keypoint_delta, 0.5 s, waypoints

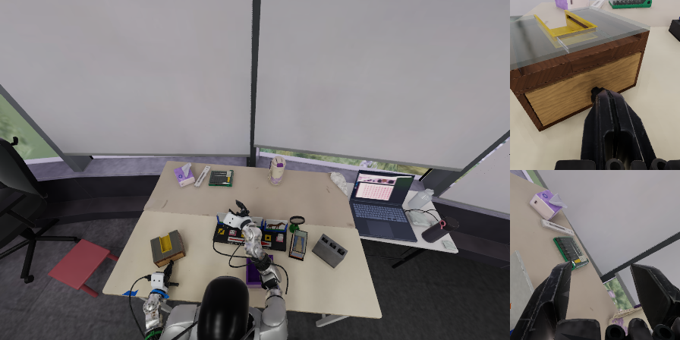R -69 756 475, -51 15 85, 52 -74 43, 49. L -354 978 295, 7 20 98, 100 2 -8, 0. Camera 1019, 2 74 67, 100 -3 0

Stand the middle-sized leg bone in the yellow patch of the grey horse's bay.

R580506497553450549594492514 L515488471499508498499509497
